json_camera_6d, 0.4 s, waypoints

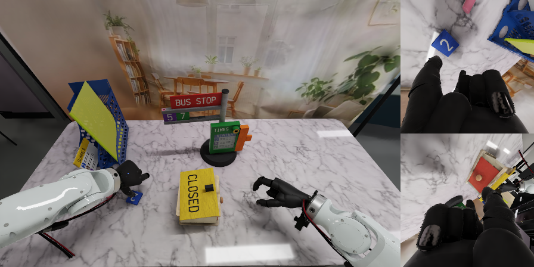R 197 212 593, -97 19 16, -1 60 -80, 38, tips 12 -113 201, 16 -163 199, -3 -121 122, 12 -123 89, 27 -118 103. L -257 201 682, 3 71 70, 24 -69 69, 57, tips -30 99 222, -29 166 205, -22 118 121, -8 119 114, 8 117 107. Camera 704, 0 -68 -73
{"right": {"position": [0.197, 0.212, 0.593], "rotation": [0.247, 0.776, 0.580, -0.012, 0.601, -0.799], "gripper": 0.038, "thumb": [0.012, -0.113, 0.201], "index": [0.016, -0.163, 0.199], "middle": [-0.003, -0.121, 0.122], "ring": [0.012, -0.123, 0.089], "little": [0.027, -0.118, 0.103]}, "left": {"position": [-0.257, 0.201, 0.682], "rotation": [-0.971, -0.150, 0.187, 0.238, -0.687, 0.686], "gripper": 0.057, "thumb": [-0.030, 0.099, 0.222], "index": [-0.029, 0.166, 0.205], "middle": [-0.022, 0.118, 0.121], "ring": [-0.008, 0.119, 0.114], "little": [0.008, 0.117, 0.107]}}

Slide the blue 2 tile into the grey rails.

{"right": {"position": [0.197, 0.212, 0.593], "rotation": [0.247, 0.776, 0.580, -0.013, 0.601, -0.799], "gripper": 0.040, "thumb": [0.013, -0.113, 0.201], "index": [0.016, -0.163, 0.199], "middle": [-0.003, -0.121, 0.122], "ring": [0.012, -0.123, 0.089], "little": [0.027, -0.118, 0.103]}, "left": {"position": [-0.261, 0.224, 0.682], "rotation": [-0.965, -0.210, 0.159, 0.260, -0.670, 0.696], "gripper": 0.061, "thumb": [-0.030, 0.099, 0.222], "index": [-0.029, 0.166, 0.205], "middle": [-0.022, 0.118, 0.121], "ring": [-0.008, 0.119, 0.114], "little": [0.008, 0.117, 0.107]}}
